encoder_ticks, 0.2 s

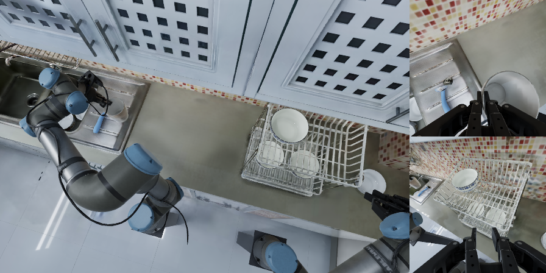R joints -128 -65 -93 -106 132 -61, 268 -458 524, 50 47 -73, 48 -85 -22, 32. L joints -31 -96 -93 -84 70 86, 460 629 280, 27 -26 -93, -46 -88 11, 8. Camera 62 36 1261, 33 9 -94, 26 -97 0
588,1310,986,848,3547,1356,32,1692,950,988,1088,2847,3025,8

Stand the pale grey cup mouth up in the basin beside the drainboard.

588,1310,986,848,3547,1356,32,1711,952,1010,1072,2847,3004,0
